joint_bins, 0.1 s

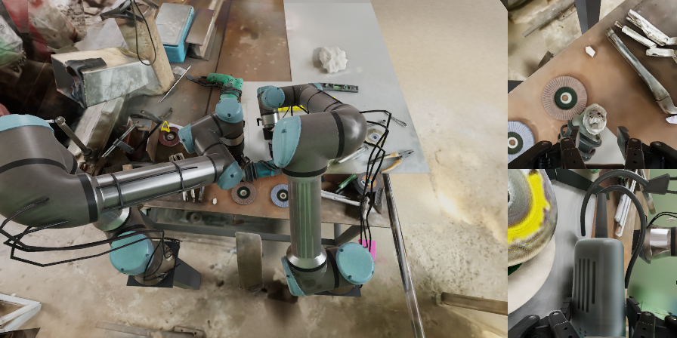R joints 102 -51 85 -70 -92 -91, 403 -116 41, -78 -20 -59, -58 -14 80, 70. L joints 36 -91 120 -119 -90 -12, 360 52 133, 0 0 -100, 67 74 0, 52. Camera -135 -33 1038, 46 1 -89, 4 -100 1

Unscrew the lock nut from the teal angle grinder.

128 128 128 128 128 128 87 128 131 130 123 128 128 152
